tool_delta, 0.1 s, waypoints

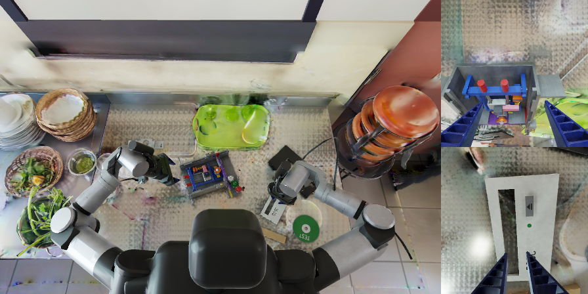R 270 1123 247, -1 100 0, 85 1 -53, 25. L -181 1072 360, 38 92 13, -34 0 94, 77. Camera 1171, 2 91 41, 100 -2 0

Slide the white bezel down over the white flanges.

R501505505500500499499 L500500500499500500501
